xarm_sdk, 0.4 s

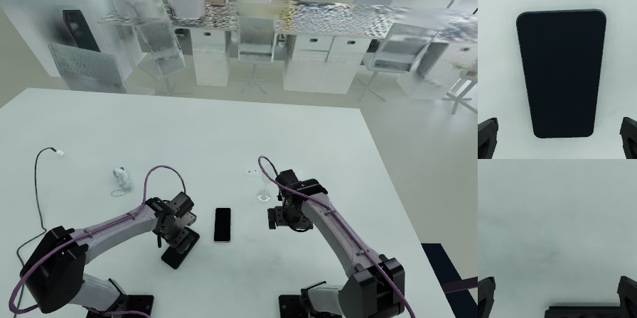R 227 -240 166, 3 0 -100, 0 -100 0, 89. L 205 158 75, 0 0 -100, -55 -84 0, 89. Camera -63 -58 882, 64 -2 -77, 0 -100 2
right.set_servo_cartesian([226.9, -239.7, 165.8, -180.0, -1.9, 0.1])
right.set_gripper_position(846)
left.set_servo_cartesian([204.9, 158.4, 74.6, 180.0, -0.1, -33.1])
left.set_gripper_position(842)

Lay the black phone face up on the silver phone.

right.set_servo_cartesian([226.9, -239.9, 165.7, -180.0, -1.9, 0.1])
right.set_gripper_position(850)
left.set_servo_cartesian([200.0, 157.3, 41.5, 179.7, 0.1, -31.6])
left.set_gripper_position(850)
